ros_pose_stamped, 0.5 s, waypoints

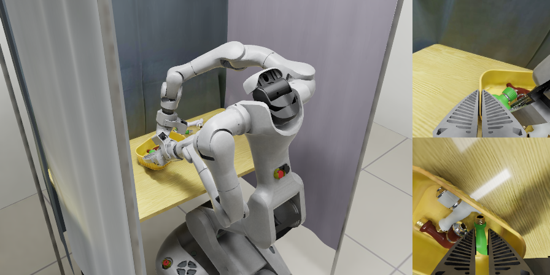R 522 94 31, 8 21 -97, -80 60 6, 26. L 516 169 61, 81 18 -56, 27 -96 9, 4. Camera -848 954 1235, 63 -53 -56, -64 -77 0
right_pose: {position: {x: 0.5222, y: 0.0939, z: 0.0309}, orientation: {x: -0.442, y: 0.890, z: 0.075, w: 0.083}}
right_gripper: {position: 0.0260}
left_pose: {position: {x: 0.5164, y: 0.1688, z: 0.0615}, orientation: {x: -0.872, y: -0.140, z: -0.468, w: 0.026}}
left_gripper: {position: 0.0041}

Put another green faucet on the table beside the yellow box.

right_pose: {position: {x: 0.5223, y: 0.0953, z: 0.0208}, orientation: {x: -0.441, y: 0.890, z: 0.075, w: 0.082}}
right_gripper: {position: 0.0270}
left_pose: {position: {x: 0.5167, y: 0.1684, z: 0.0616}, orientation: {x: -0.871, y: -0.142, z: -0.470, w: 0.026}}
left_gripper: {position: 0.0000}
